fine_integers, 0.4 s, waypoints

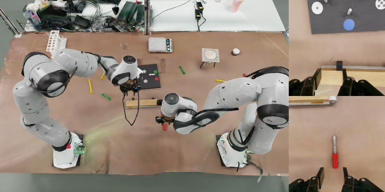R 114 -105 86, 0 0 -100, 6 -100 0, 41. L 325 127 90, -8 3 -100, 6 -100 -3, 44. Camera -300 28 1286, 45 0 -89, 0 -100 0
11434,-10528,8594,31383,901,41,4056,32530,12685,8963,-31068,-994,1296,4359

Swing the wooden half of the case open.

11434,-10529,8594,31387,897,22,4032,33103,11487,7554,-30740,-974,6923,4395
